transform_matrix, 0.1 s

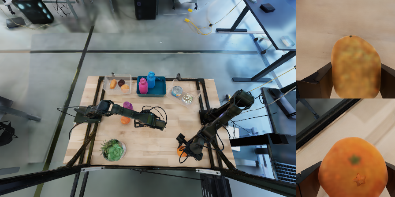R -254 -219 62, -44 43 -79, 70 72 0, 64. L -60 29 67, 21 3 -98, 13 -99 0, 44. Camera -256 21 933, 42 1 -91, 2 -100 0
right matrix: -0.569 0.697 -0.437 -0.254 0.550 0.717 0.428 -0.219 0.612 0.003 -0.791 0.062; gripper: 0.064
left matrix: 0.970 0.126 0.209 -0.060 0.122 -0.992 0.030 0.029 0.211 -0.004 -0.978 0.067; gripper: 0.044

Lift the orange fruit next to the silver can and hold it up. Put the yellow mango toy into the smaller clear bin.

right matrix: -0.423 0.827 -0.370 -0.210 0.606 0.562 0.563 -0.168 0.674 0.015 -0.739 0.090; gripper: 0.023
left matrix: 0.972 0.125 0.199 -0.024 0.129 -0.992 -0.005 0.041 0.197 0.030 -0.980 0.121; gripper: 0.000
